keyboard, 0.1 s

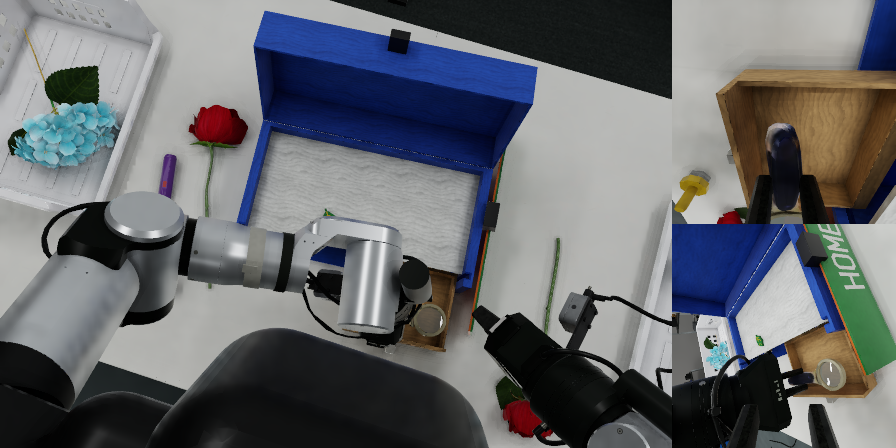R 201 856 34, -46 65 60, 51 75 -41, 37. L 83 984 60, 16 98 -11, 22 7 97, 21. Camera 1071, 0 98 19, 100 0 0

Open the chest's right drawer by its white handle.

L> f3 s1 x21
